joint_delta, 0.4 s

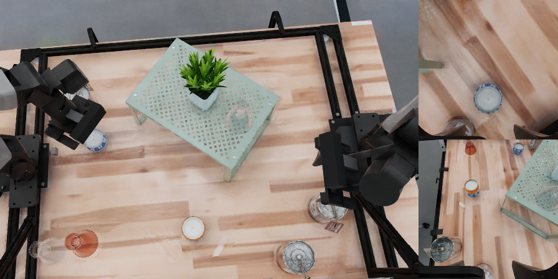R joints 44 61 61 -59 28 39, -118 -257 250, 3 65 -76, 100 -5 -1, 74. L joints 32 67 42 -58 17 67, 94 310 93, -17 -26 -95, -84 55 0, 74. Camera -267 -17 993, 32 -2 -95, -5 -100 0

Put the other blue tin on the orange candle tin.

L495526480545502510499
